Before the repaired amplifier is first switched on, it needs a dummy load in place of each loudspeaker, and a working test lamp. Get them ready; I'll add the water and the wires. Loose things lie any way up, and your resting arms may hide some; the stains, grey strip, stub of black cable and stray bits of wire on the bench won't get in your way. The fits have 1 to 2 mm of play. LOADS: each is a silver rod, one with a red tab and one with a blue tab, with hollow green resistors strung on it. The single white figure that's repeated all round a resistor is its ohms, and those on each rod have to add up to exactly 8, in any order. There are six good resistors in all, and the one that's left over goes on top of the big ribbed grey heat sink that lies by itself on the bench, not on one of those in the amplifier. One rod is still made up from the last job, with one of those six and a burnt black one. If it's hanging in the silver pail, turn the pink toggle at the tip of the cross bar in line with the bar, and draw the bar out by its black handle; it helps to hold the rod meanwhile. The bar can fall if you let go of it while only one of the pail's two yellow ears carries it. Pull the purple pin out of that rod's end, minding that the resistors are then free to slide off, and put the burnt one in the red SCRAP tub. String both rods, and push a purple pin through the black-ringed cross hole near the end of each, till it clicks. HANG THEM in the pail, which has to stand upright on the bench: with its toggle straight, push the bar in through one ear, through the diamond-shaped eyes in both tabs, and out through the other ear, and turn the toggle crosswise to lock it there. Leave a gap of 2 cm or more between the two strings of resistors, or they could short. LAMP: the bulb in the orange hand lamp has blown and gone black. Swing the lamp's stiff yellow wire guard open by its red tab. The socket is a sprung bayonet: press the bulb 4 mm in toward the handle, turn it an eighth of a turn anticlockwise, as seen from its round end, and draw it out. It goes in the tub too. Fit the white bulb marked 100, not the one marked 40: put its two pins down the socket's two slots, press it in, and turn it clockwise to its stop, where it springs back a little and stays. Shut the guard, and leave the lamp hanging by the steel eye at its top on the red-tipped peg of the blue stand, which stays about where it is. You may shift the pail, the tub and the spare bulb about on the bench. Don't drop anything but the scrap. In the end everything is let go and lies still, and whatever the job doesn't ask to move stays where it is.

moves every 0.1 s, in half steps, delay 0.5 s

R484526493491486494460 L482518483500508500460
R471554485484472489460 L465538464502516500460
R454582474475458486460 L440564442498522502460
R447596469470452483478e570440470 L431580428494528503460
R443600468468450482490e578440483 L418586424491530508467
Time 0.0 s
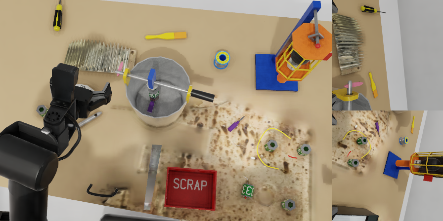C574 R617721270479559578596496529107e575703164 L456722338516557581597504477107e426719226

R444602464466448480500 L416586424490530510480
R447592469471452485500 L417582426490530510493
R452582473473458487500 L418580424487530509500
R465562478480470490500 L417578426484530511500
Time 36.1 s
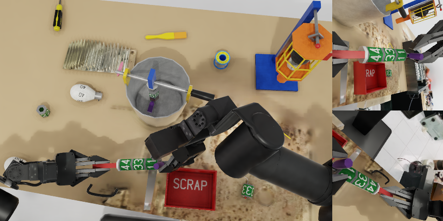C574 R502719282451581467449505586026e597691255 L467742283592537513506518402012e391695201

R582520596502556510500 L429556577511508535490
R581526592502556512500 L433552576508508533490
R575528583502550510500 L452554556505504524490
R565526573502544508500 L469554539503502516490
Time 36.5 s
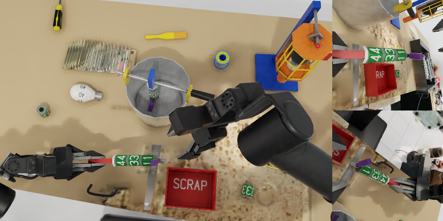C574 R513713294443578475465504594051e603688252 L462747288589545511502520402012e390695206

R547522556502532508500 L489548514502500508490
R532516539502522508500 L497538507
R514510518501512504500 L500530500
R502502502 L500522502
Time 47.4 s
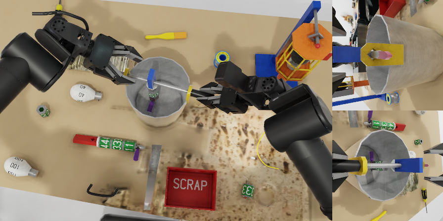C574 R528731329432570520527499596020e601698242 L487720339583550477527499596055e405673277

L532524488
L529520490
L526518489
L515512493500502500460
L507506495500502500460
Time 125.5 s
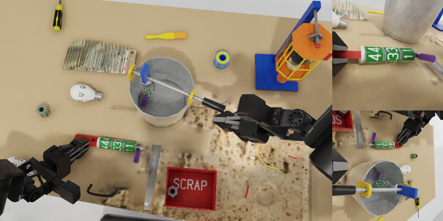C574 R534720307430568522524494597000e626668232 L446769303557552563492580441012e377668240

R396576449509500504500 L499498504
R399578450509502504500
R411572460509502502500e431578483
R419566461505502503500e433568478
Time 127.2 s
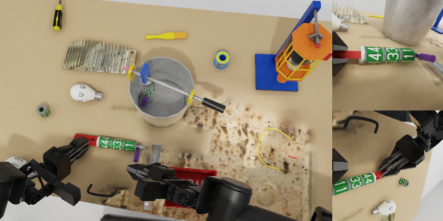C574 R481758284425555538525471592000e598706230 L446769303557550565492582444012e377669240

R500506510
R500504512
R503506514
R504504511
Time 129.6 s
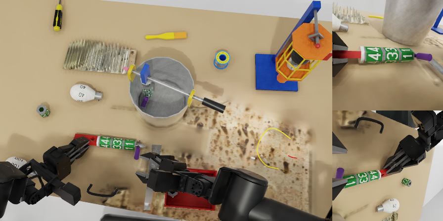C574 R490751287425558531521476595041e605700232 L446769304557549565493583444012e377669241

R598422563491506494500
R604436566487510494500
R605444569487512496500e515468503
R599474569485520499500e506488499
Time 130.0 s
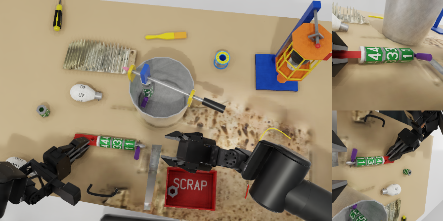C574 R505736295426563524518484597044e614690233 L446769304557550565492583444012e377669241

R590500564486524501500
R559528540486520503500
R533538524493518503500
R510528508496510503500
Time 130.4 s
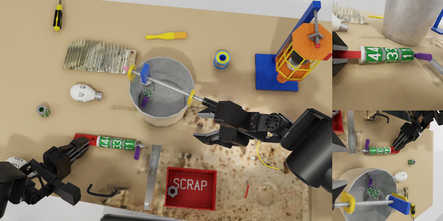C574 R528720308430569519521495598044e621678235 L446769304557550565492583444012e377669241

R502512500
hold
hold
R482514501498502500492
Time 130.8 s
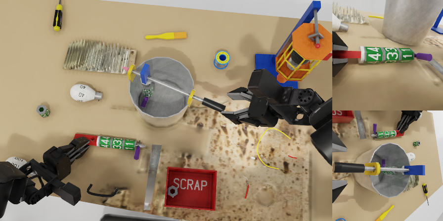C574 R543721319432570523535503594044e622677235 L446769304557550565492583444012e377669241

R466528504498504500492
R464532503498502500495
R473530505
R479526506
R479524506
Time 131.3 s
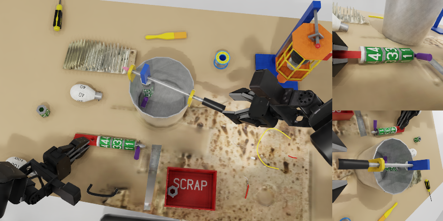C574 R544723320433570524538505592043e621678235 L446769304557550565492583444012e377669241

R487514505500500500463
R494504501500500500463
R500500502500500500477
R500500500500500500481
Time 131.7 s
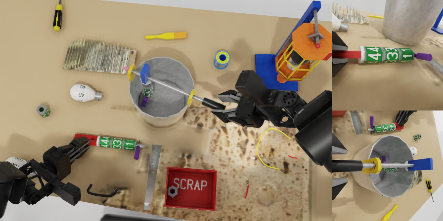C574 R537729321433570525539505592037e618682237 L446769304557550565492583444012e377669241

R500500500500500500481
R500500500500500500481
R513500493 L500466500
R528500486 L502432500500502502490
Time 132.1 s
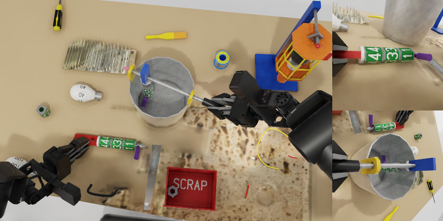C574 R535731322433570524539506592020e616684238 L446769304557550565492583444012e377669240

R537500483 L514396522511514514490
R537500483 L525380536519526527490
R539500482 L533366547526532532490
R541500482 L533364547527536536490
R545500479 L536362548529538535490
R547500479 L534362550531538535490
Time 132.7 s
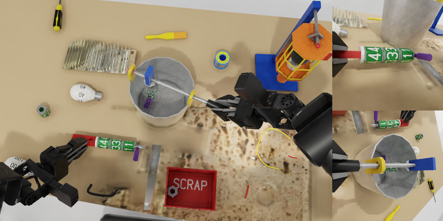C574 R539731321433570525540506592020e618683236 L446761302557552563487582444012e375663236

R547500479 L536362550533538534490
R547502479 L538362552535538534490
R528502486 L543364553537538534490
R509502494 L547364552539538533490
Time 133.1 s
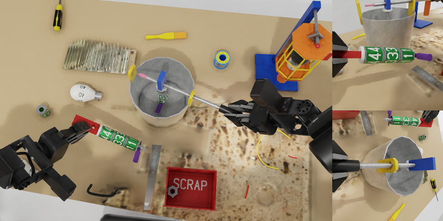C574 R547731317433570525540506592020e623678230 L452737309558558556454581464012e372653230

L551370555541534535490
L556372558545532534490
L570384556548528536490
L576394557550522537490e549516607
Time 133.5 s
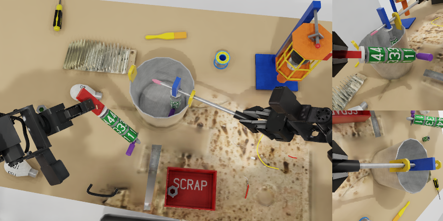C574 R556731313433570525539505592020e627673224 L460712317558563552427568498012e372650232

L584426547545510532490e559526605
L584456543541498525490
L570490523528496519490
L556504514521492512490
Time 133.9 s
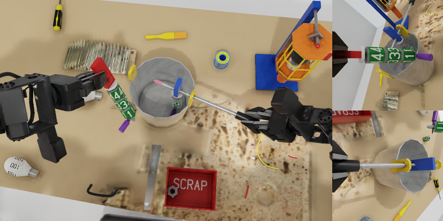C574 R557731313433570525540506592020e627673224 L471688327554563556416541534012e376651247

L528504507511494506490
L512504498
hold
hold
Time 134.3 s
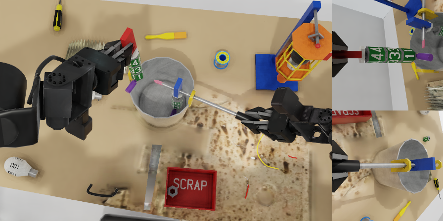C574 R557731313433570525540506592020e627673224 L486676337541555573411507545012e387654266

hold
hold
hold
hold
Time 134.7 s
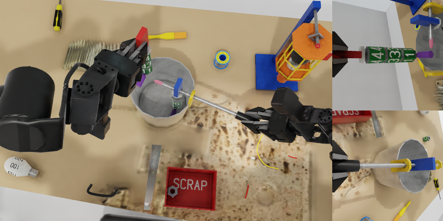C574 R557731313433570525540506592020e627673224 L491677338537551577410500543012e393656272

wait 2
L498520502500498500490
L496542503498496500490
L497570496
L499580496
L501592494
L503596493
L500598492
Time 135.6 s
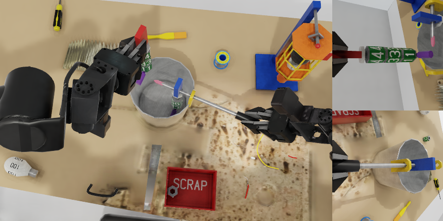C574 R557731313433570525540506592020e627673224 L491679339536551578409500542012e393657271

L501596494
L502594491
L502590491
L502576491
